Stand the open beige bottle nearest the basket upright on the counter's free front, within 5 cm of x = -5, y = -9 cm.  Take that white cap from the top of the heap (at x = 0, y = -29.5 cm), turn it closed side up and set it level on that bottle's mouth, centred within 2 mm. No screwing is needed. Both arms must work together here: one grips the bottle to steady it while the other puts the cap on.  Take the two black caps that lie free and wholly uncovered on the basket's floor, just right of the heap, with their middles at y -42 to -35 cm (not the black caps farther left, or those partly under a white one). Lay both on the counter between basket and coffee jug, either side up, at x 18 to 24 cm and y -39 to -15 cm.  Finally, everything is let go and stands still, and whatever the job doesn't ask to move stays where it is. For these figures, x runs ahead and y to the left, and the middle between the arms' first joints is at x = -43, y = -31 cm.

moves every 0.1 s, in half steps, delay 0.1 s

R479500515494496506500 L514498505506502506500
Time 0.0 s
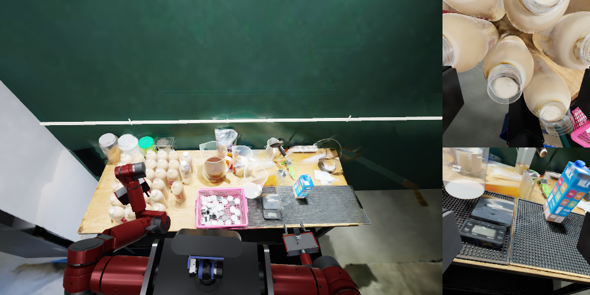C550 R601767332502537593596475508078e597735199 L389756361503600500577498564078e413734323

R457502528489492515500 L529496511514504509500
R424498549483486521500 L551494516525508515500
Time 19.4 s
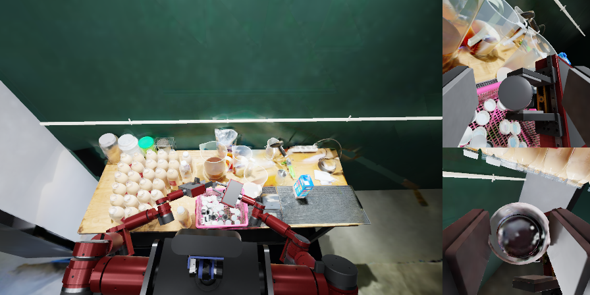C550 R492757385408494540460527412036e596746303 L484747384576535554562437453057e375747314

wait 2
L508508502502500500495
L516516503502500502495
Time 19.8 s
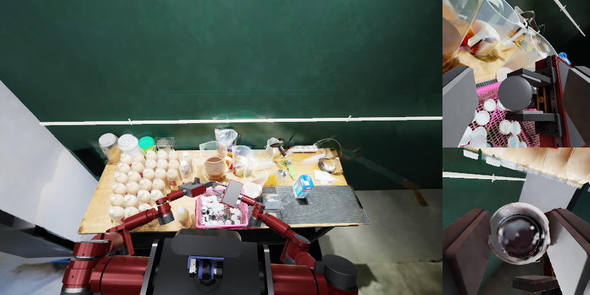C550 R492757385408495540460527412036e596746303 L484747385576534554562437453055e375747314

L524528505500500504500
L532532507502500506500e551524480
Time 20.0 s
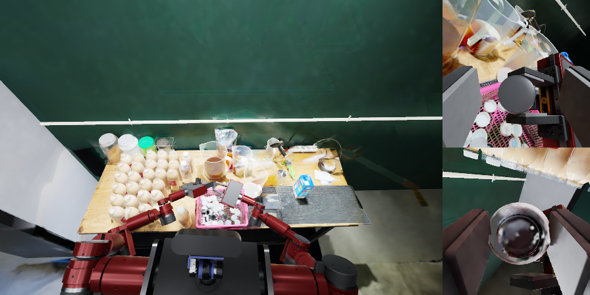C550 R492757385408494540460527412036e596746303 L486750385576535555563438452052e378748313

L532528505e555526474
L530522503
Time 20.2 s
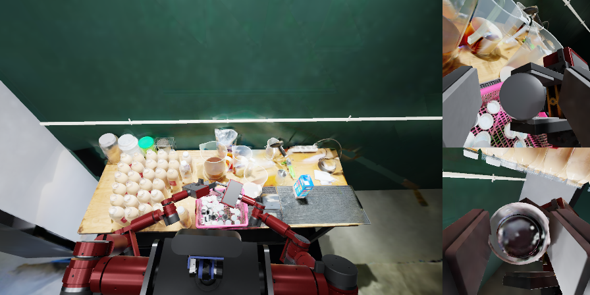C550 R492757385408494540460527412036e596746303 L489753386575536555564441451052e382750312

L518516503
L510510502
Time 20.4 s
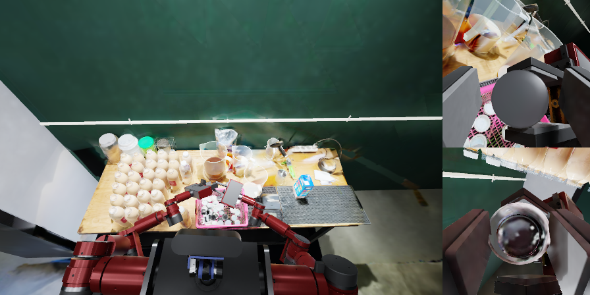C550 R492757385408494540460527412036e596746303 L492755386575536555564440452052e386752310

L504506502500500500495e519510485
L502502500500500500495e515508487
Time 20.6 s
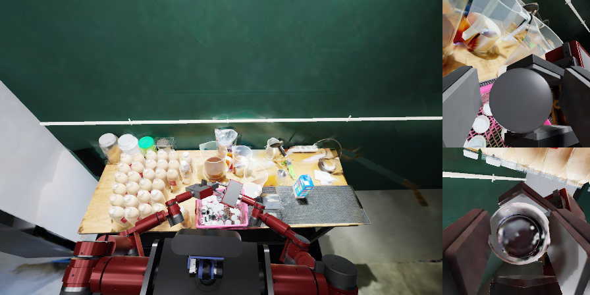C550 R492757385408494540460527412036e596746303 L493756386575536555564440452051e387752310

L502498498498500500492
L500500500500500500492
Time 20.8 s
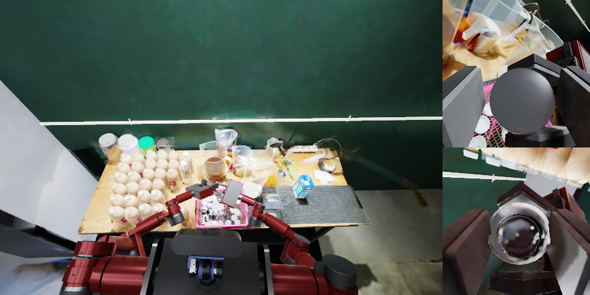C550 R492757385408494540460527412036e596746303 L493756386575536555564440452045e388753308

L500500502502500500492
L500502500500500500492
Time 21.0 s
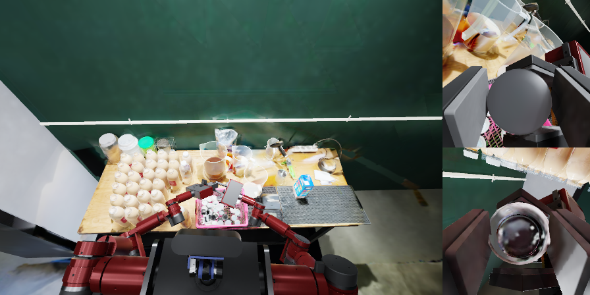C550 R492757385408494540460527412036e596746303 L493756386575536555564440452039e388753309

L500500500500500500492
L500500500500500500492
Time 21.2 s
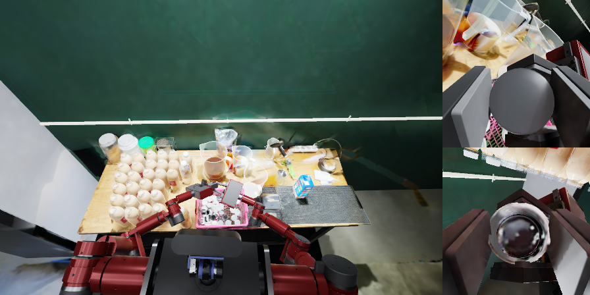C550 R492757385409494540460527412036e596746303 L493756387575536555564440452036e388753308

L500500500500500500495
L500500500500500500506
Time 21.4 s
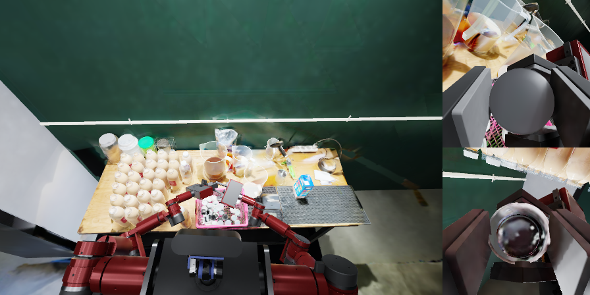C550 R492757385409494540460527412036e596746303 L493756387575536555564440452036e388753308

hold
hold
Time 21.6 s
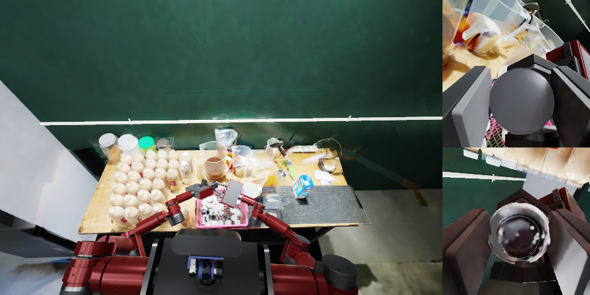C550 R492757385409494540460527412036e596746303 L493756387575536555564440452036e388753308

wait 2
R500500500500500500515
R500500500500500500515
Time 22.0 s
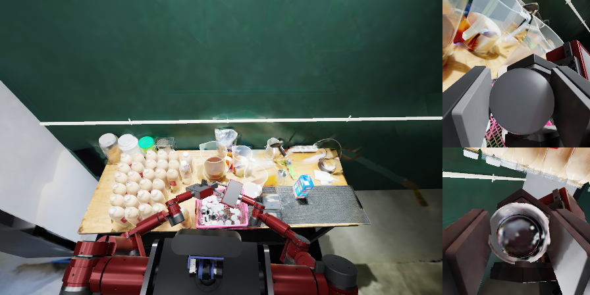C550 R492757385409494540460527412041e596746303 L493756387575536555564440452036e388753308

R500500500500500500505
hold
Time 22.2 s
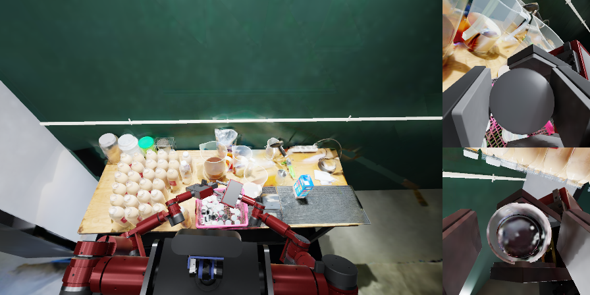C550 R492757385409494540460527412051e596746303 L493756387575536555564440452036e388753308

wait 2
R516500493 L491518516492494506500
R531502487 L482536535487490513500
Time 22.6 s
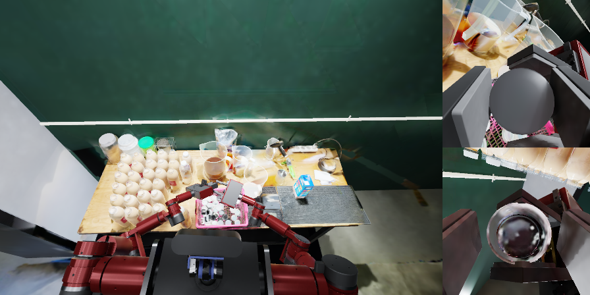C550 R493757384408494540460527412051e596746302 L493757387574538555565440453036e389752309

R549512480507502488500 L471554559481482519500
R557518473513504477500 L459570578475476525500e551476530
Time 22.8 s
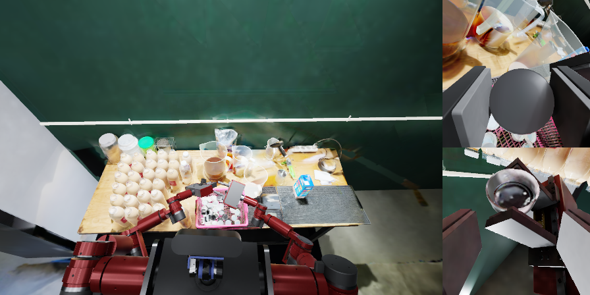C550 R496758383408496540461529413051e601747301 L490763392569546556571442460036e391751311

R545532474530508453495 L460572582473476527500e562466537
R525544477547510430495 L463570578473476525500
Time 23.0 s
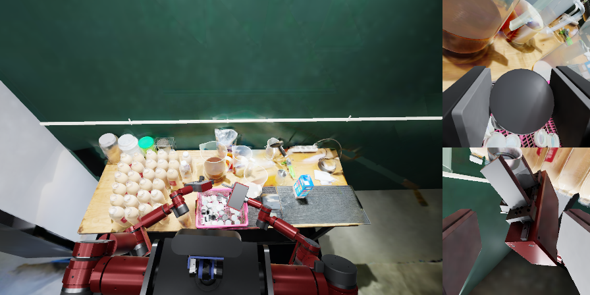C550 R501760380409504542463540416049e608747299 L485772400558558557580447473036e396748315

R517544475553510422500 L467570572477480521500
R513544475552508418500 L469572561481484517500
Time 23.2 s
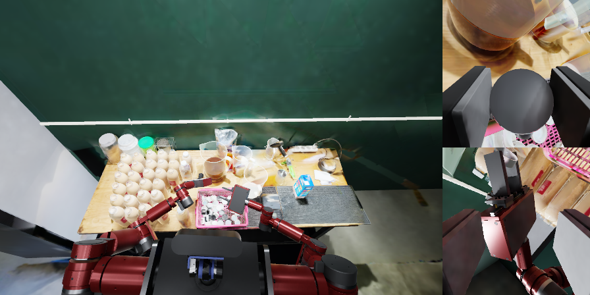C550 R504765377415521548475564428046e614745299 L481780408547569555587452485036e401743320

R511546473548498416500 L472576543489488513500
R511546473544490414500 L479578531494494508500
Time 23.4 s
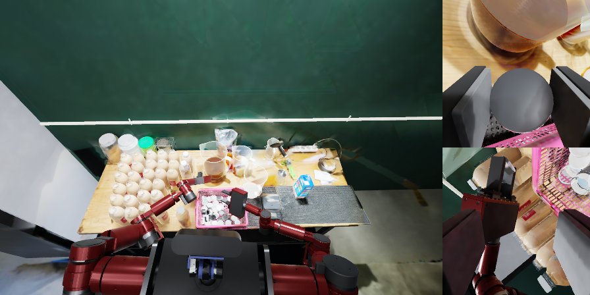C550 R505771375426537556497581441046e617738305 L477788414540575553590457493036e406738324

R511546475534482412500 L483584519
R505546474526476411500 L483580513
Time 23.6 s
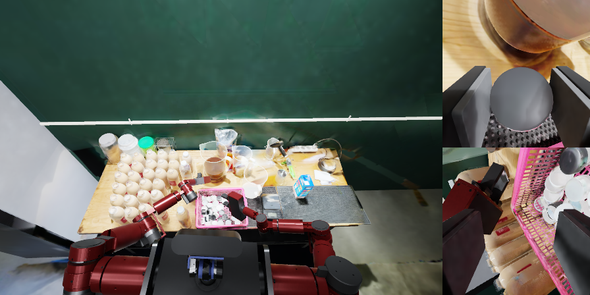C550 R507777372438552559527585454046e615727316 L475797417538576552591458495036e408736325

R505544474518468407500e401430559 L486560507
R501546470512464405500e391480523 L492540504
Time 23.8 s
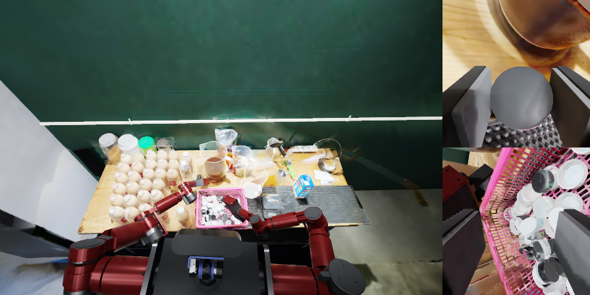C550 R509783369454566559559573465046e606717325 L474805418538576552591459495036e410734326

R498552464506464406500 L496524502
R494552462504464408500 L498516500
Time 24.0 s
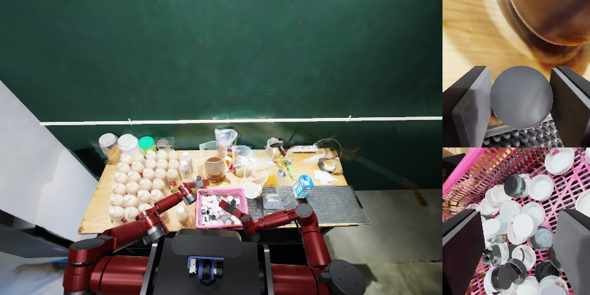C550 R510789366473578556586546477046e594714327 L473809418537577552591459495036e412732327

R491536472505470432500e385510479 L498508500
R491526478504478450500e415524470
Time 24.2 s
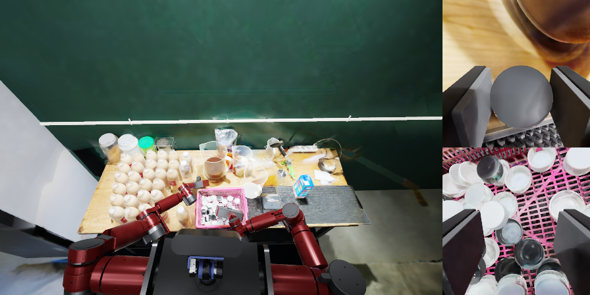C550 R511794363493583556598516489046e580714326 L473810418537577552591459495036e413731327

R495516486501490474500 L500498502500500498514
R492504492 L500500500500500500510
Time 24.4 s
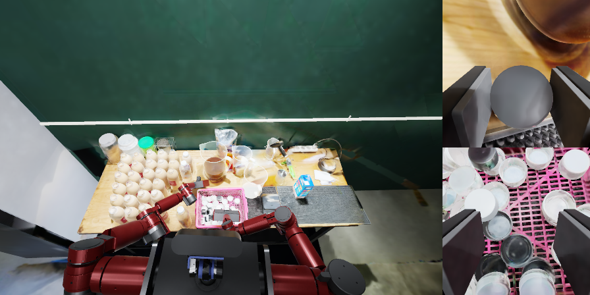C550 R510796362502583556600501495046e573716324 L473810418538577552591459495040e413731327

hold
hold
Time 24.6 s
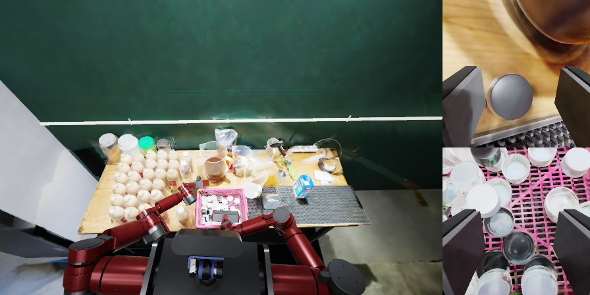C550 R509796361502583556600500496046e572716323 L472810418537577552591459495047e413731327

hold
hold
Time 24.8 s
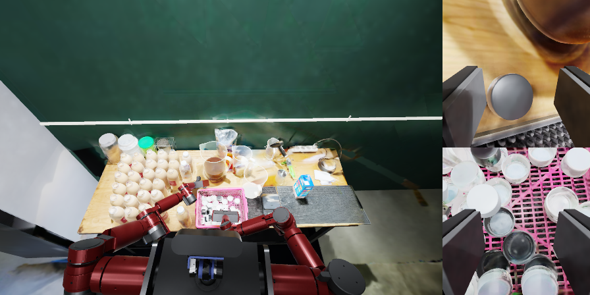C550 R509796361502583556600500496046e572716323 L472810418537577552591459495046e413731327

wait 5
R500506500 L498488498
R502514500 L496474496
R502524498500502502500e509544480 L496452490
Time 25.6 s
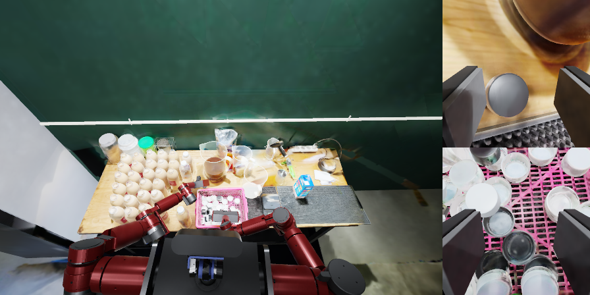C550 R509797361502583556600500496046e572717323 L473808418537577552591459495046e411733326

R502530498e511556471 L497430486
R502538492 L505406482500500498500
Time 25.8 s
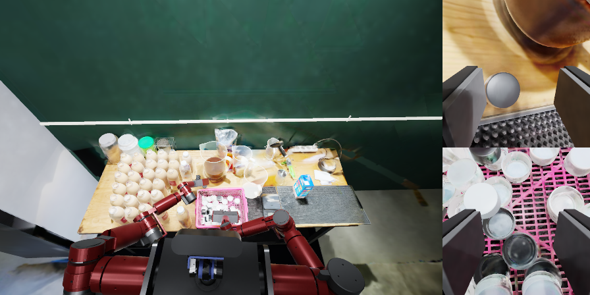C550 R509799362502582557600501496046e572721321 L472802417537577552591459495046e408736325

R502534496498502502500 L511388477502500496500
R502526498e503536476 L516386463509508484510
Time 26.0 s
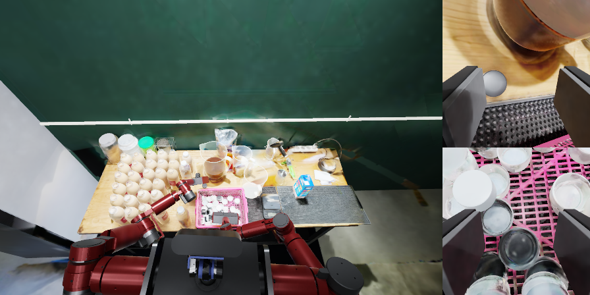C550 R510803361502583556600501495046e573725319 L473791414538577552591458496046e404738324

R502522498e505538474 L520392451513514475510
R502522494 L517408435516518465500e455558440
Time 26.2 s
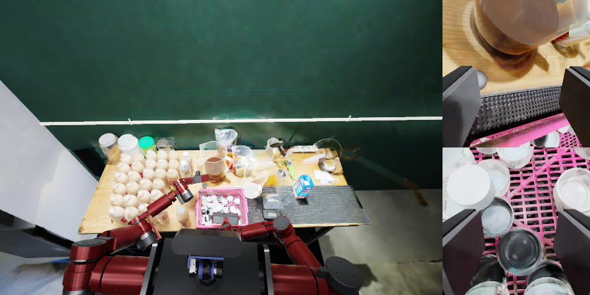C550 R510805361502582557600501495046e573728317 L476778410546571553587452490055e400742321

R502516498 L521410423522524455500e446566422
R500514500 L518416415522524451500
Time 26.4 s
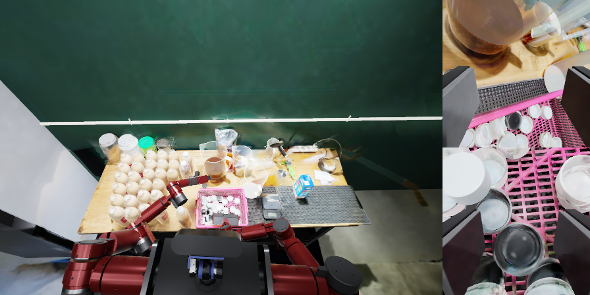C550 R510807361502583556600502495046e573730315 L479767403560559554577440479056e395747315

R500514500e497520482 L518416415524526451500
R500512500e499522482 L513438433518520463500
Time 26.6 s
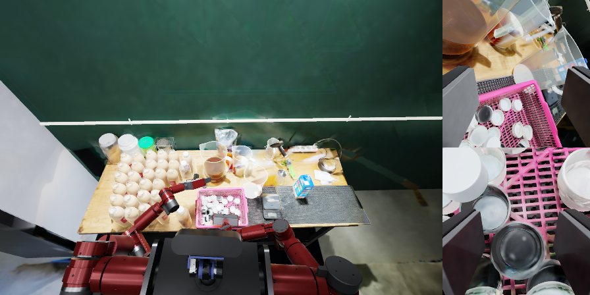C550 R510809361502583556600501495046e573731314 L481756394575541552562429466056e389752308

R500512496 L506458452511514475500
R500504498500500500495 L503478476505508488500
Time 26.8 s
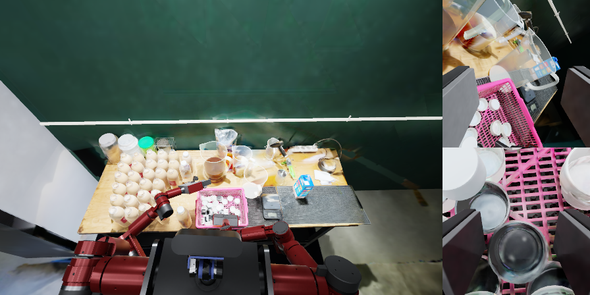C550 R510810361502583556600502495046e573733313 L483750387583527549550424458056e383754304

R500500500500500500495 L498500494
R500500500500502500494
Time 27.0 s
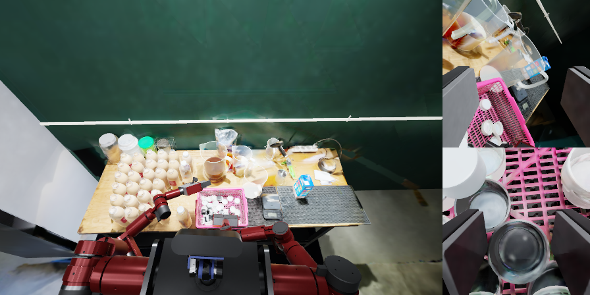C550 R510810361502583556600501495042e573733312 L483748385585524547547424455056e381755303

R500500500500500500494
R500500500500500500494
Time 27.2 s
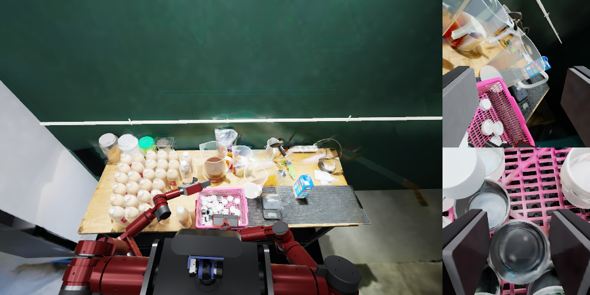C550 R510810361502583556600501494037e573733312 L483749385585524547547424455056e381755303

R502500500500500500494
R500500500500500500495
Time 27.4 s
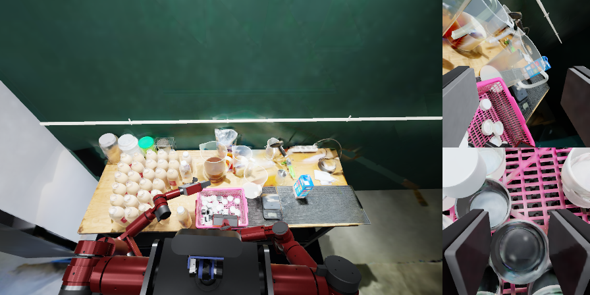C550 R510810361502583556600501494036e573733312 L483749385585524547547424455056e381755303

R500500500500500500495
R500500500500500500507
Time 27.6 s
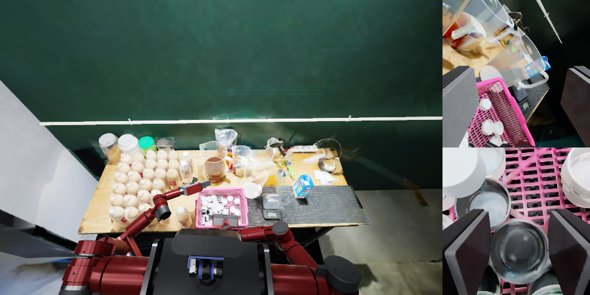C550 R510810361502583556600501494036e573733312 L483749385585524547547424455056e381755303

hold
hold
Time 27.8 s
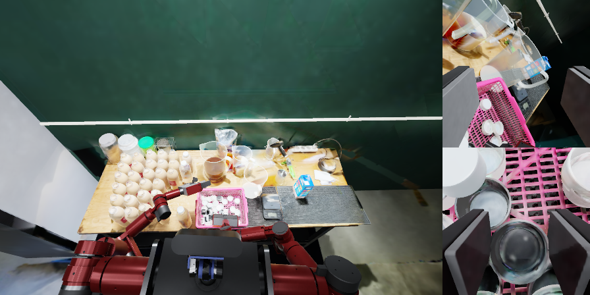C550 R510810361502583556600501494036e573733312 L483749385585524547547424455056e381755303

hold
R500494500
R500486500
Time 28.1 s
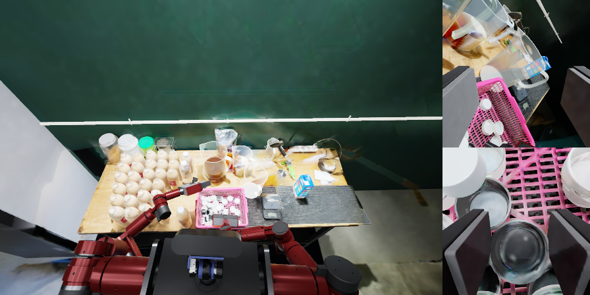C550 R510810361502583556600501495036e573733312 L483749385585524547547424455056e381755303

R500466502
R500450502
